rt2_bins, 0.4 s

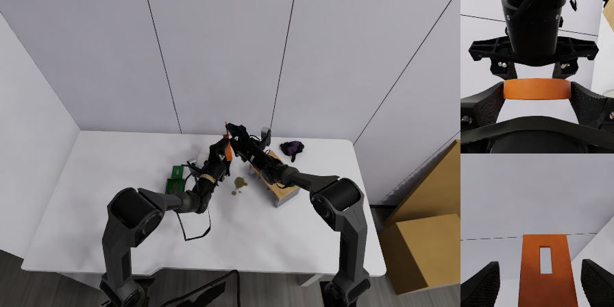R 492 7 214, 80 58 -16, -10 -12 -99, 67. L 422 21 215, 89 -44 -5, -11 -12 -99, 82. Camera -116 30 977, 56 -2 -83, -2 -100 1

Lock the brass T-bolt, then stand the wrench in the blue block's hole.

0 111 113 128 113 128 128 82 123 132 122 140 128 125 151
